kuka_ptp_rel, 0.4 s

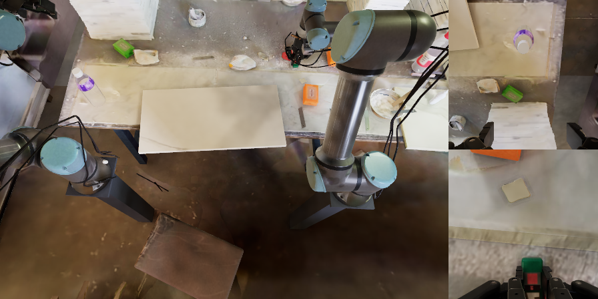R joints 94 -59 100 -131 -90 -1, 607 -330 7, 0 1 -100, -8 100 1, 26. L joints 72 -127 112 -103 -81 -16, 372 561 424, 48 0 -88, 0 100 0, 88. Camera -311 -25 1015, 41 1 -91, 4 -100 1

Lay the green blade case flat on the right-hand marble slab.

R: PTP_REL {A1 0.07, A2 -2.08, A3 -0.80, A4 3.03, A5 0.00, A6 0.06}
R: GRIP(0.2)
